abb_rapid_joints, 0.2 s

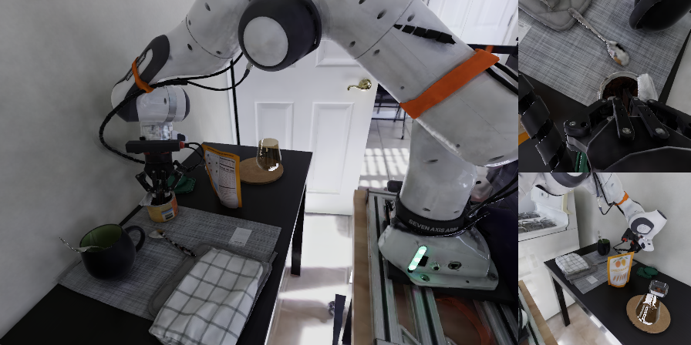R joints 7 50 -19 -82 43 112 33, 666 10 51, -14 44 -88, 90 43 7, 13. Camera 183 508 534, 28 -80 -54, -95 -31 -4
MoveAbsJ [7.0,50.5,-19.3,-82.5,42.7,111.6,32.8], vmax, fine, tool0;
g_MoveTo 12.6;

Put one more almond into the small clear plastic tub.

MoveAbsJ [10.8,48.2,-21.3,-87.0,40.8,117.2,33.8], vmax, fine, tool0;
g_MoveTo 12.8;
